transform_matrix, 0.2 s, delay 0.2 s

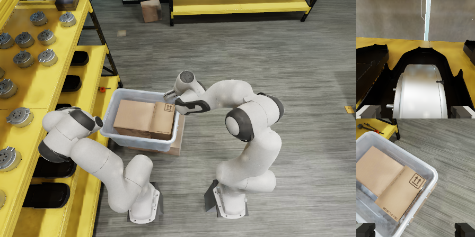R 537 22 241, 31 14 -94, 43 -90 0, 76. L 356 732 73, -10 85 -51, 99 12 0, 67. Camera -196 50 1261, 49 -2 -87, -5 -100 -1
right matrix: 0.851 0.428 0.306 0.537 0.403 -0.904 0.144 0.022 0.338 0.001 -0.941 0.241; gripper: 0.076
left matrix: -0.058 0.993 -0.102 0.356 0.511 0.117 0.851 0.732 0.858 -0.003 -0.514 0.073; gripper: 0.067

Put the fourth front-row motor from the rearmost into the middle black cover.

right matrix: 0.851 0.428 0.305 0.537 0.403 -0.904 0.145 0.022 0.338 0.000 -0.941 0.241; gripper: 0.078
left matrix: -0.056 0.993 -0.101 0.359 0.511 0.115 0.852 0.697 0.858 -0.004 -0.514 0.093
